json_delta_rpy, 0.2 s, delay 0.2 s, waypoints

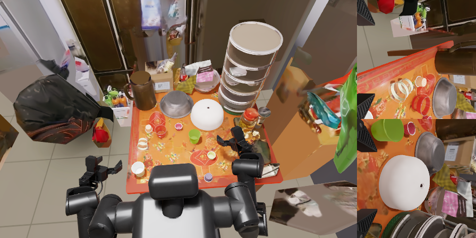R 481 -316 158, 80 24 -56, 36 -92 12, 95. L 373 338 135, 78 -22 -58, -27 -96 1, 108. Camera -142 -22 1224, 57 -2 -82, -6 -100 -2

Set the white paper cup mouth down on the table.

{"right": {"position": {"x": -25.5, "y": 71.8, "z": -10.0}, "rotation": {"roll": -19.4, "pitch": -4.3, "yaw": 18.1}, "grip": 0.87}}
